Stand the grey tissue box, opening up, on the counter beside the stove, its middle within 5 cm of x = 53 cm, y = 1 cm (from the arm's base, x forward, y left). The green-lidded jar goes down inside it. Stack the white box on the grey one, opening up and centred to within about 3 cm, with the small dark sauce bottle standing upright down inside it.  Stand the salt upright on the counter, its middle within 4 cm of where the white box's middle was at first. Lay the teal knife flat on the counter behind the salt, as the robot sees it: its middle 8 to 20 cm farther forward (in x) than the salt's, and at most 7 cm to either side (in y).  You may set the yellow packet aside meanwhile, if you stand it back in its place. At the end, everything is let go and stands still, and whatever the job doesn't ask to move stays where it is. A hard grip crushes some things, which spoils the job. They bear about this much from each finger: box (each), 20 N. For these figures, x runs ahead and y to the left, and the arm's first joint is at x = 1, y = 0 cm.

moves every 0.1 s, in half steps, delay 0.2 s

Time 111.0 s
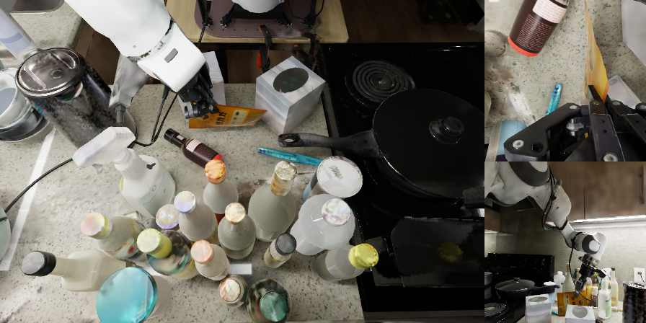C563 R489612341531594511501488599003e511500435

R508482511491494529497
R508484511491494529497
R508484511491494529497
R508484511491494529497
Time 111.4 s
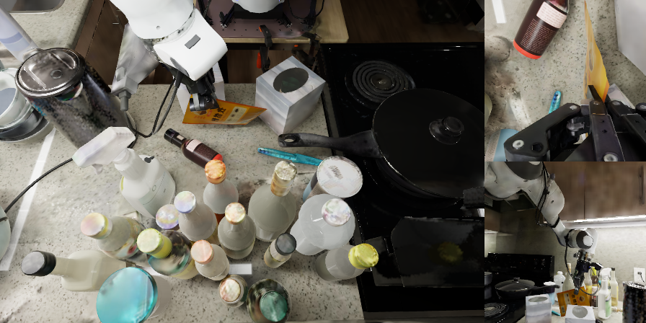C563 R489608341515598510499490599003e515496439

R507486510491494529497
R507486510493494527497
R510488510492494526497
R509490509492492526497
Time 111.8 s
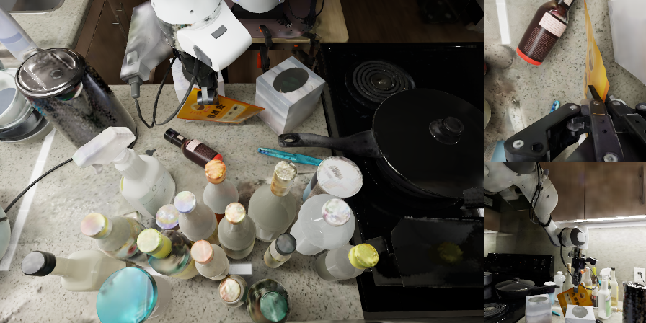C563 R489606342501600509498491600003e517494442

R509494509490492527497
R510498510490492527497
R511500509492492526497
R513500511492492526497
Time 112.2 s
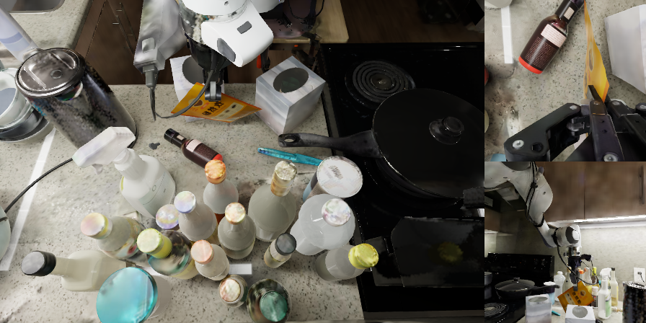C563 R489604342486599508496492600003e520492445

R511500509490492524497
R513502508490492524497
R513502508490490524497
R513502508490490524497
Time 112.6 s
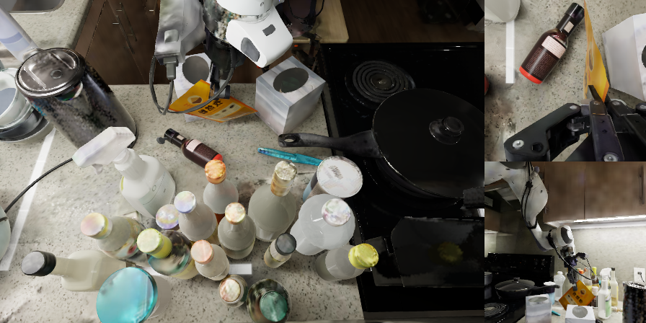C563 R489604343470595505494493600003e522491447

R514504509492490523497
R514506509492490523497
R516508508492490523497
R515510507492490523497
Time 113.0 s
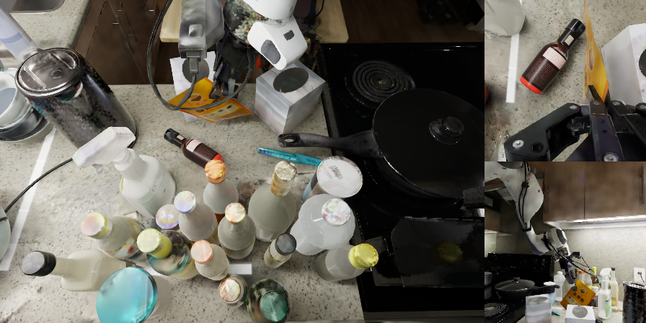C563 R489604343457590503491493599003e524490448

R515512507492490523497
R515516507492490523497
R515520507494490522497
R513522508494488522497
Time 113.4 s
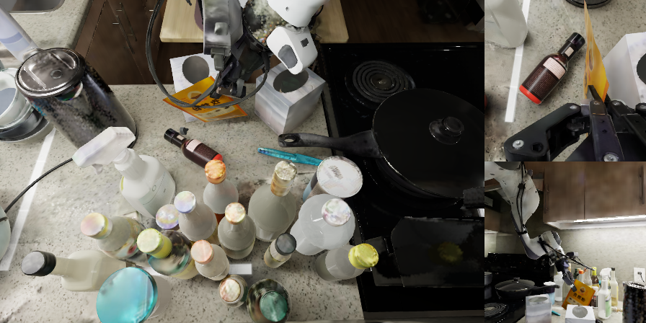C563 R489604344444583499489494599003e526490448

R512526506495490524497
R511528505495490524497
R511530505496490525497
R509530506497490527497
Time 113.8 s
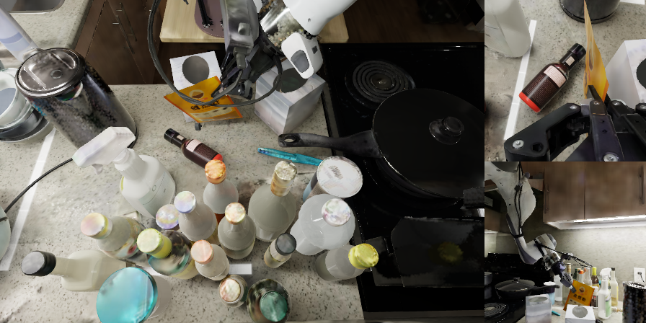C563 R489606345433574493485495599003e529491448

R509528509497492527497
R509528509499492526497
R507530507499492526497
R507532507499492526497
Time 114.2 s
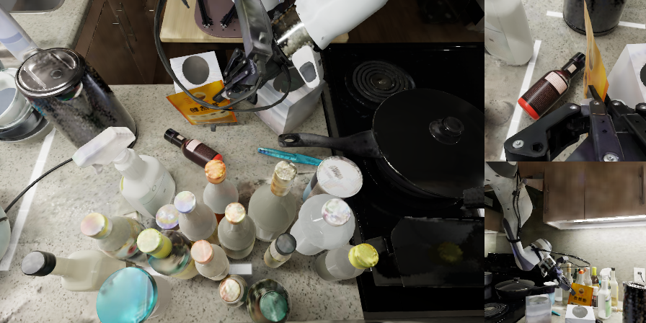C563 R489608345425565490483495598003e532493446

R507536507500494517497
R507540507500496510497
R506536505
R504532502
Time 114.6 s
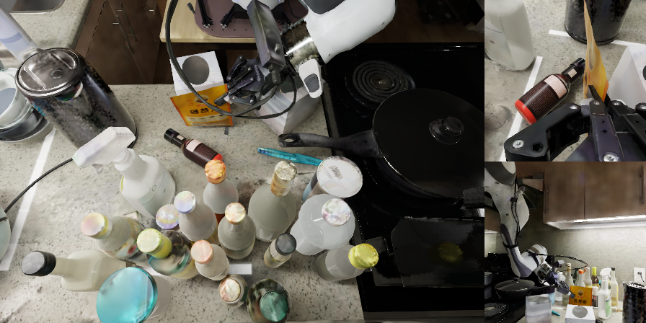C563 R489613346419557488481494598003e536496443

R506528501
R509524499
R509524496
R511524495
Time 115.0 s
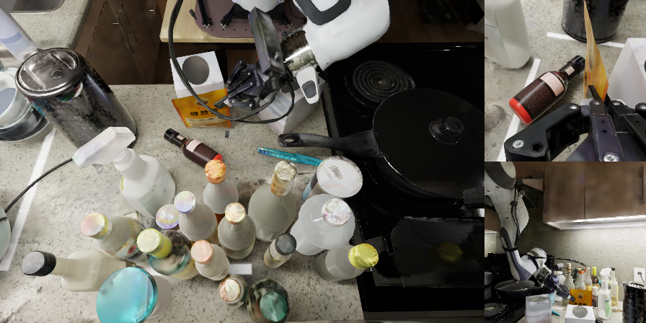C563 R489615347418556489482493598003e538497441

R511526495
R513526493500494497497
R513524493500494497497
R511520492500494497497
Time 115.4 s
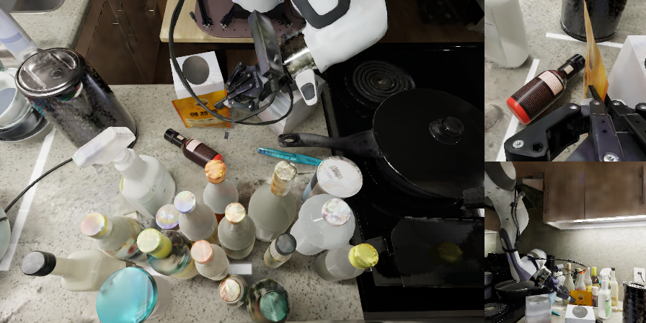C563 R489616347418556489482493598003e538498441

R511516492
R511514492
R511514492
R508512494
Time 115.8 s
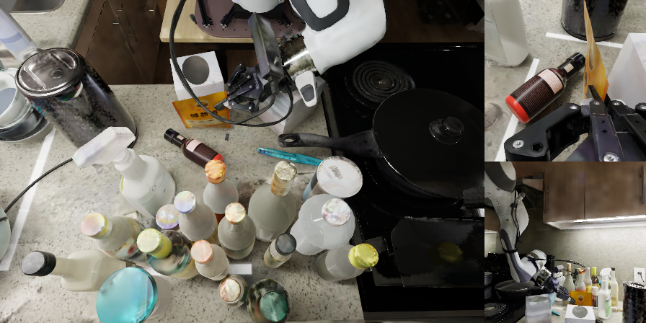C563 R489617347418556488481493598003e538498440

R506508498
R503504498
R503504500
R501504502
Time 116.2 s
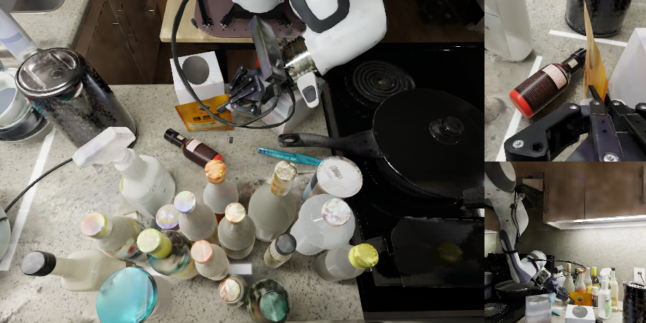C563 R490618346418556487480493598003e539499440

hold
hold
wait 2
R501502502499500498520
R501502502499500498520
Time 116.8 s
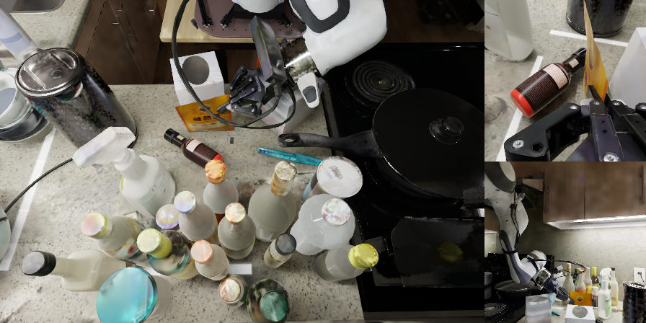C563 R490619346418556487479493598003e539499440

R501502502499500498519
R498500504500502500511
R498496504
R498496504
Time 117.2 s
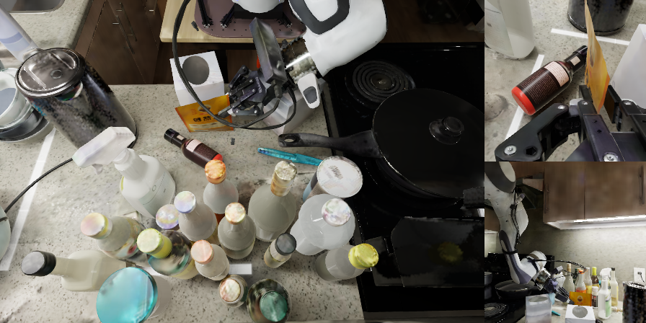C563 R490620346419557486479494598023e539499440

R498494504
R498494504
R498494504
R498494504
R500496503
R500496503
R500496503
R500496503
R501496502
hold
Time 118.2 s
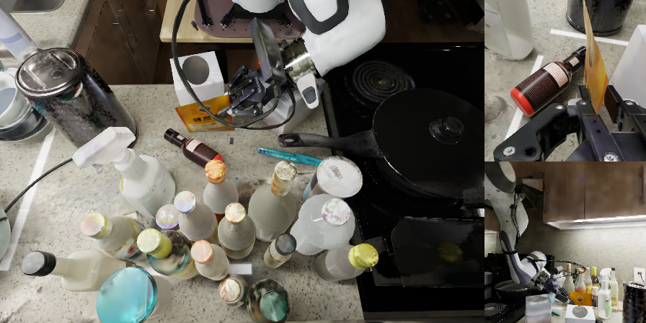C563 R490619346419556487480494598023e539499440

hold
hold
hold
hold
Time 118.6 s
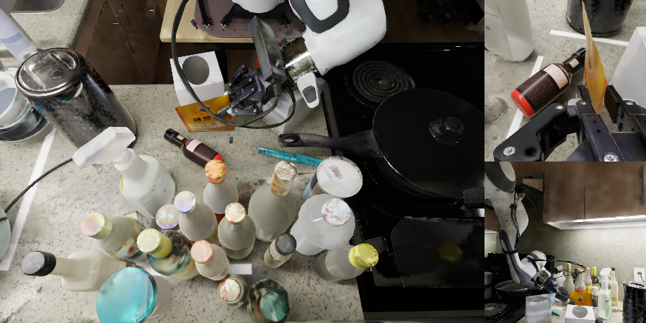C563 R490619346419557487480494598023e539499440

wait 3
R500500500502500496500
R500498500503500493500
R497496500505500489500
R498494497507498485500
R498494494507498483500
R500494493508496480500
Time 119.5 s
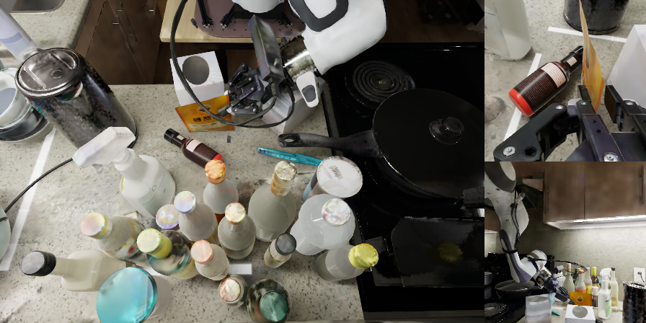C563 R490618347420559489481493598023e538498440

R500496493506496478500
R500496490506496478500
R501496492506496478500
R501498492506496478500
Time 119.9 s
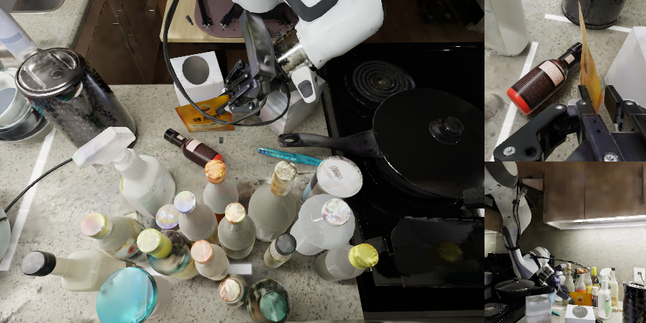C563 R489617346425566492482491598023e534496442

R500498490505496479500
R499498488505496479500
R499498488506496481500
R498498487506496481500
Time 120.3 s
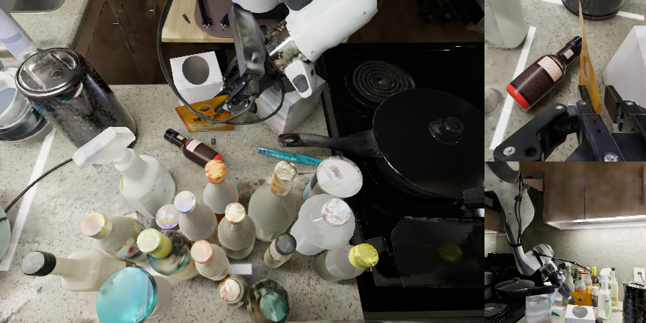C563 R489616347432573495481490598023e531494443

R497498485505496479500
R497498482505496479500
R494498482505496479500
R494498482503496480500
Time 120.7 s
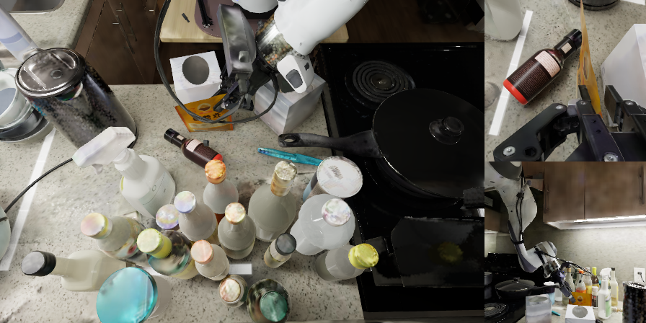C563 R488615347439579498481488598023e528493444

R493500480503496480500
R493500480503496480500
R493502480504496482500
R492502479504496482500
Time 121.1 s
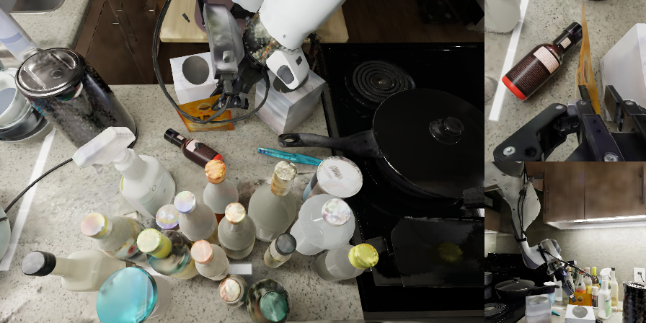C563 R488615347447585501481487597023e526492445

R492502479502496482500
R492502479502496482500
R490502480502496482500
R490502480503496483500
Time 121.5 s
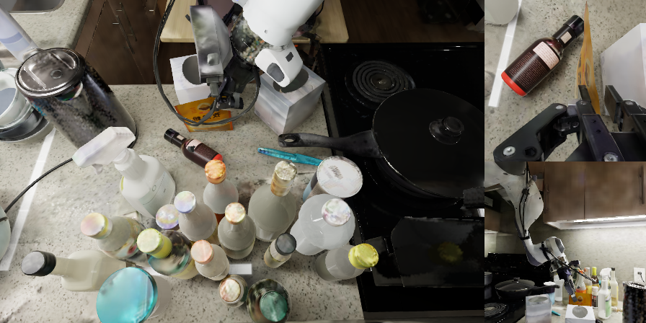C563 R487615347456590503480486597023e523492445

R489502481503498483500
R489502481503498483500
R487502482504498482500
R486504483506498484500
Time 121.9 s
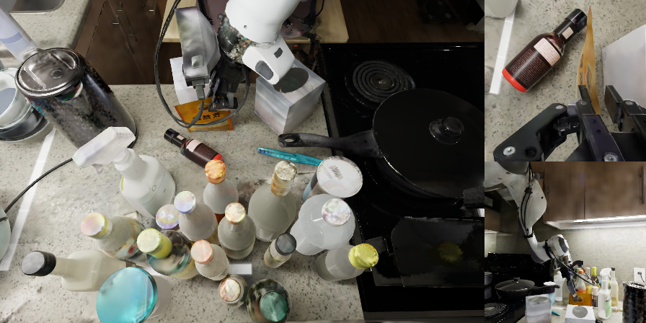C563 R486615346465593505479487597023e521492445

R484504484506498484500
R484506484506498484500
R484508484507498483500
R484510484507498483500
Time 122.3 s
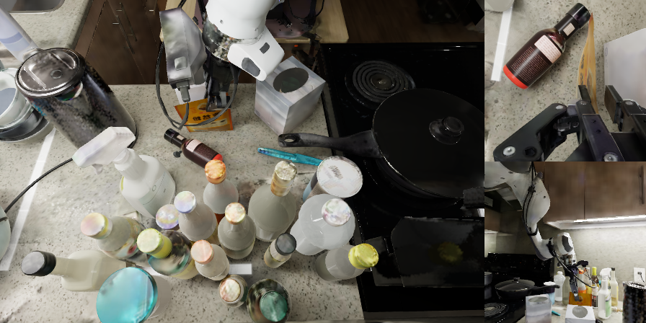C563 R485614346474596507478487597023e519492444

R483512483508498484500
R482516481507500485500
R482518478507500485500
R480518480506500484500
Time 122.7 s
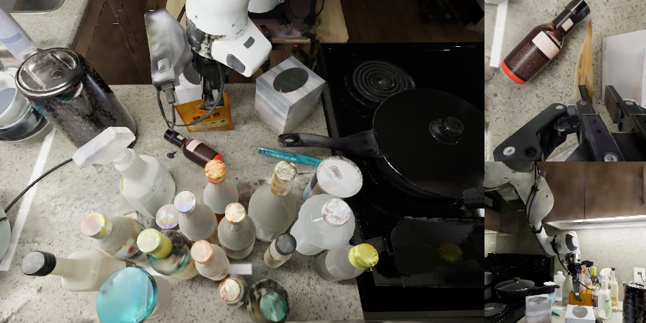C563 R484613346483598509477487597023e517493444

R480518480506500484500
R479518481506500484500
R479518481506500484500
R479518481506500484500
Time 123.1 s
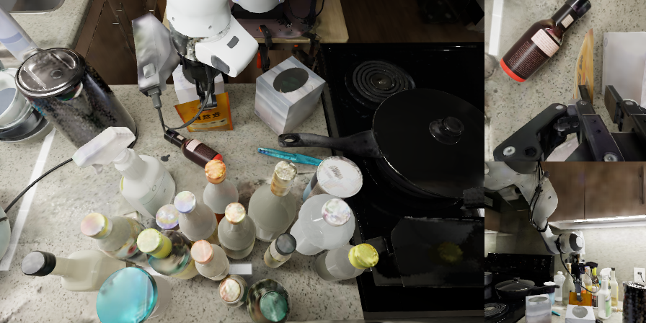C563 R483613346493599511478487597023e515494442

R479520481506500484500
R477520482506500484500
R477520482506500484500
R477520482506500484500
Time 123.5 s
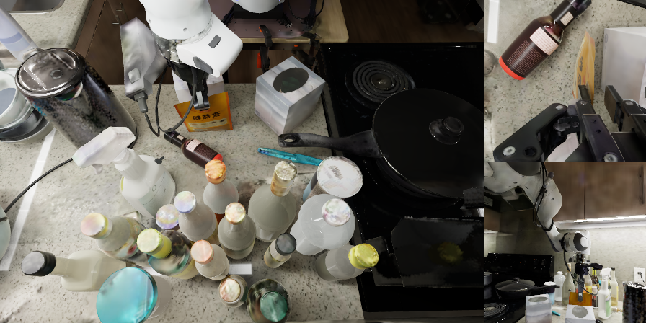C563 R481613346502599513478487597023e512495440

R477522482506500484500
R479522481507500485500
R479522481505500486500
R482522481505500489500
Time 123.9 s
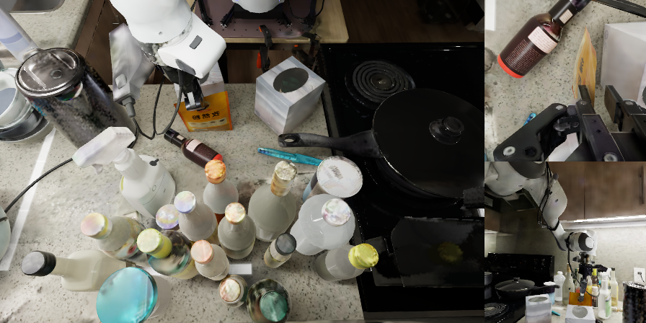C563 R480613346511598515478487597023e510497438

R483522483504500492500
R486522483
R486522483
R487522485
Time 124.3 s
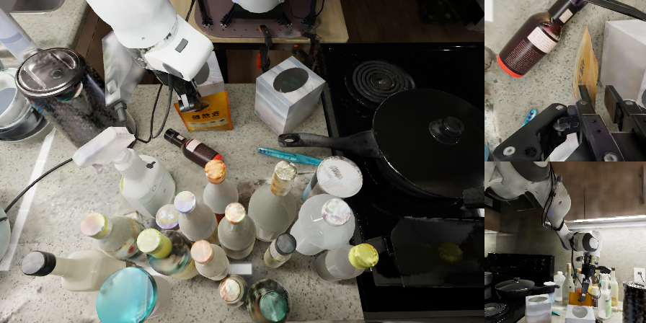C563 R479613345516597517478487597023e508499436

R488520487
R489518488
R491514491
R494508495
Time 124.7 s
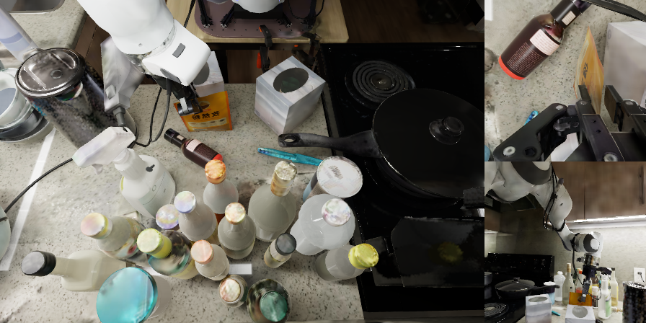C563 R478615344516597517477487596023e508500435

R498502497
hold
R501496502
R501496502
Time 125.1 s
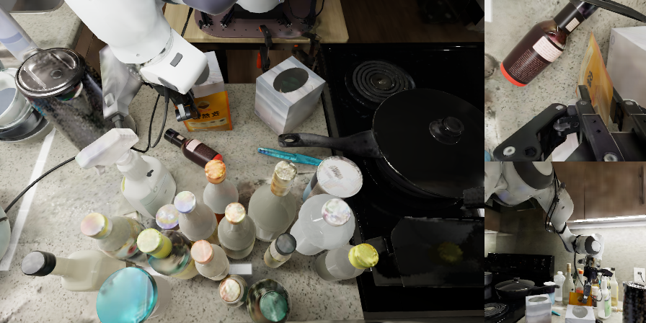C563 R477617343516597518477486596023e507502433

R502496503
R501496504
R501496504
R501496504
R501496504
R501496504
R501496504
R501496504
R501498504
R501500504
R504502505
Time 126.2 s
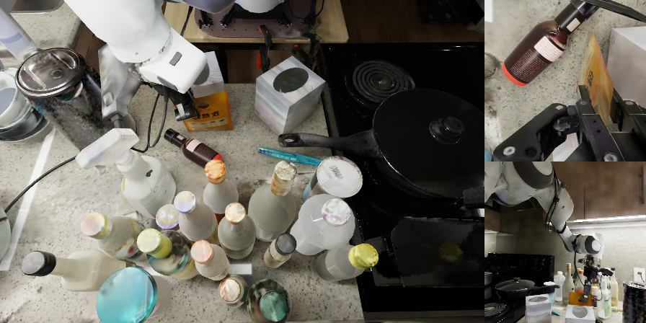C563 R477616343516597518477486596023e507502433

R504502505
R502502503
hold
hold
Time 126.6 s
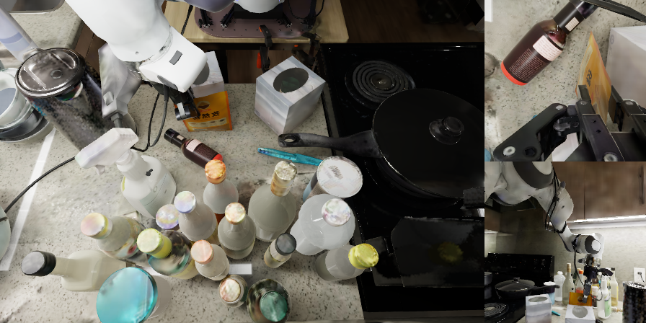C563 R478616344517597518477486596023e507501433

hold
hold
R499500498498500501477
R499500498498500501477
R499500498498500501479
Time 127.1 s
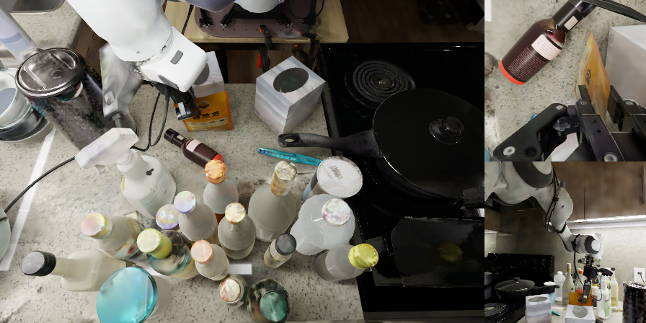C563 R478616344517597518477486596021e507501433

R499500498498500501488
hold
R498502497
hold
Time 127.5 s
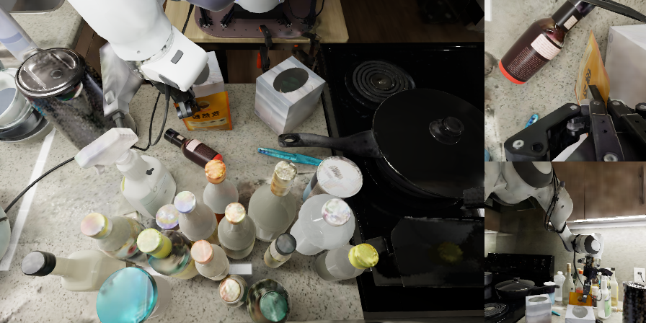C563 R478616344516597518477486596003e507501434

hold
hold
hold
hold
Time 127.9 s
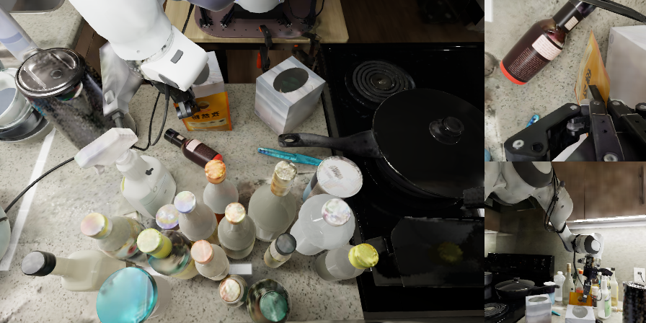C563 R478616344516597517477487596003e508501434

R500496500
R500490500
R502480499
R503470500
R504458499500502500497
R506448501502506499497
R509444499504512499497
R512442496504516499497
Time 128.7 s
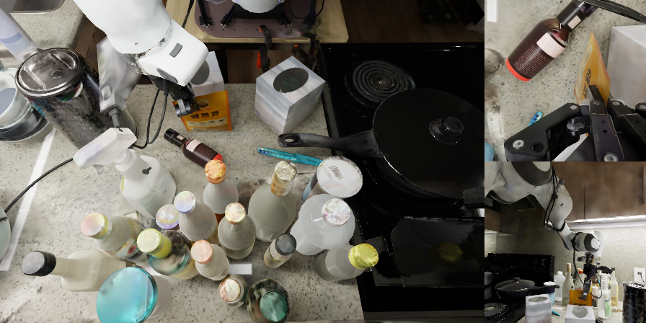C563 R478612342516598515477489597003e508500435

R515448489504522499497
R516456484504524499497
R516466481504526499497
R516474478503528498497
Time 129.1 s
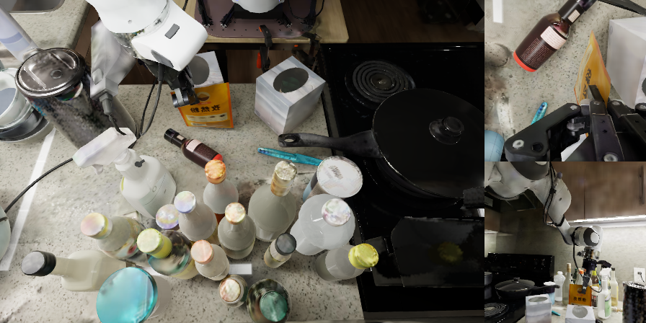C563 R479605341517598513483490598003e508498438

R517480476503528498497
R516482474503530498497
R516484471503530498498
R517484468502530499498
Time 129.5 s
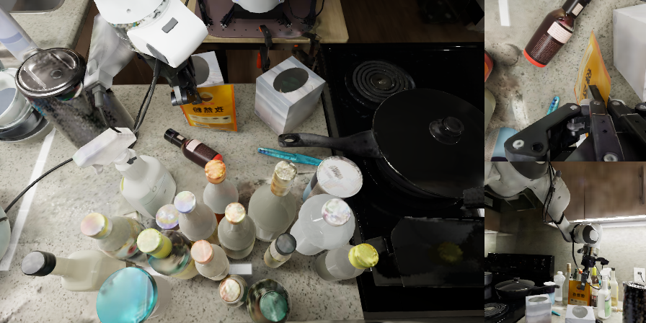C563 R482602338518598510494491599002e509497438

R515488467502528499498
R514492465503528500498
R514496465501530502498
R513498463501530502498
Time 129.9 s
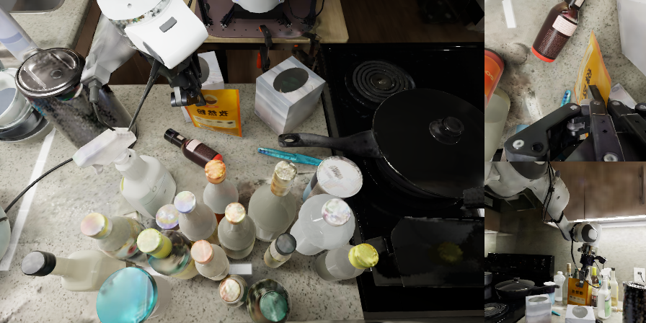C563 R484600335520598507505491599002e509497438

R515500462500530500498
R515502462500530500498
R515504462500530500498
R516506461501530502498
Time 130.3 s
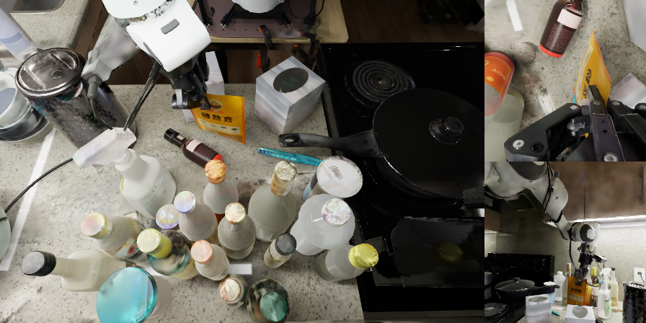C563 R487599332520598503518493598002e511497438

R520506459503530500498
R521508458503530500498
R521508458503526500498
R520508459503524500498
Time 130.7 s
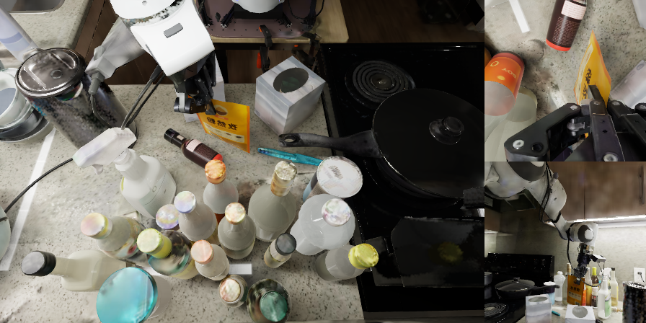C563 R490599329520598501528493596002e511498437

R515508462503520500498
R511508465502518499498
R505508472502514499498
R500506476503512500498
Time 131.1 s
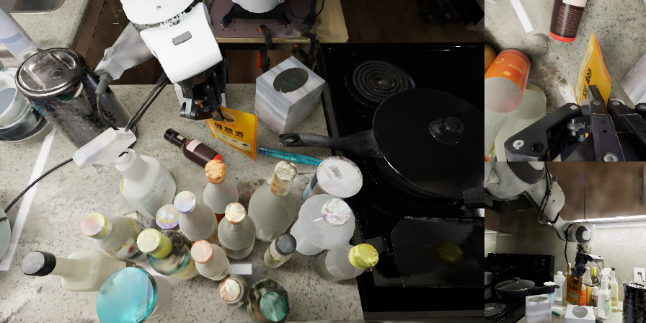C563 R493599326520598499536494593002e512498436

R498506480503510500498
R498506480503508500498
R499506481503506500498
R499506481503506500498
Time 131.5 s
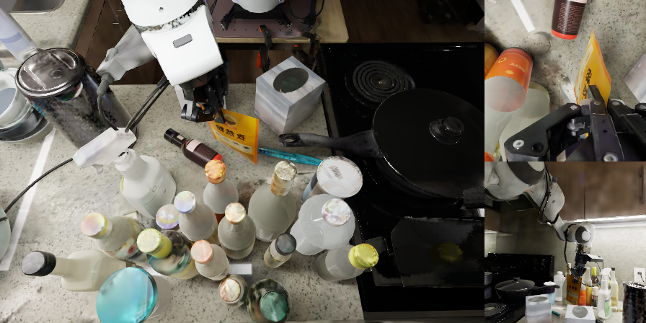C563 R494599325520598498538494592002e513499435

R498506484503506500498
R500506490
R499502496
hold
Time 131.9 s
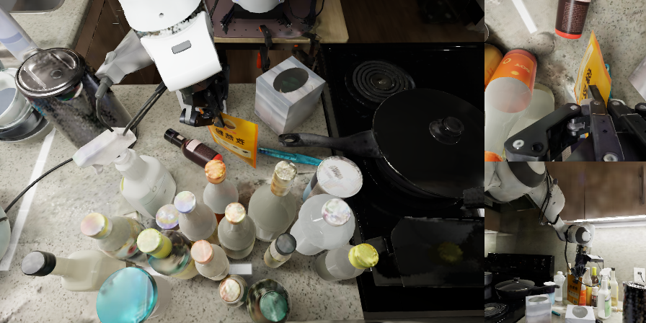C563 R493600322520598498540494591002e513500434

R501496504
R502496506
R502496506
R502498506
